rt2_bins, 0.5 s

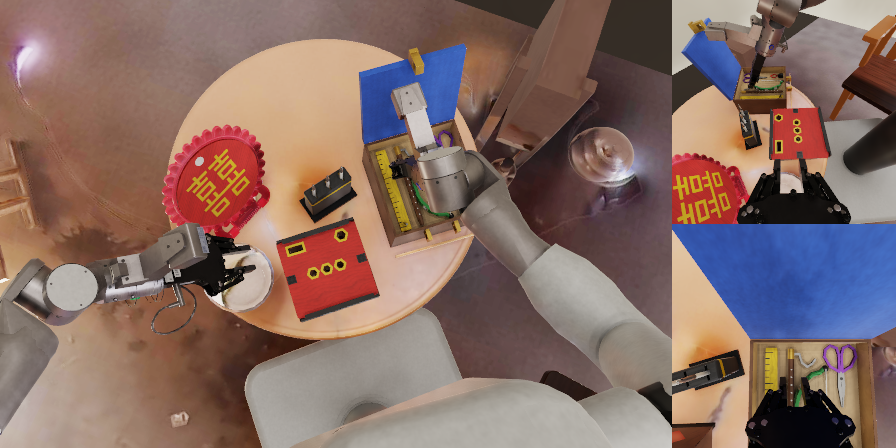R 447 -227 115, 43 -3 -90, -7 -100 0, 20. L 342 100 270, -4 -82 -58, -100 6 0, 23. Camera 141 28 1176, 22 -8 -97, -35 -94 0

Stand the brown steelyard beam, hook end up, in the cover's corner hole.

0 127 127 112 128 130 128 202 128 128 128 128 128 128 169
